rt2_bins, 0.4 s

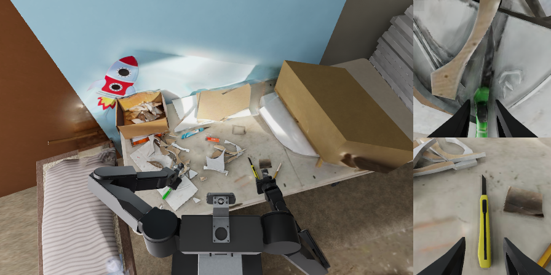R 339 -230 63, 75 22 -63, 29 -96 1, 42. L 305 246 30, 0 0 -100, -52 -85 -1, 27. Camera -110 25 1355, 47 3 -88, 2 -100 -2

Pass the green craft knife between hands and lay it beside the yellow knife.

0 128 128 132 129 125 128 147 128 128 124 128 128 128 187
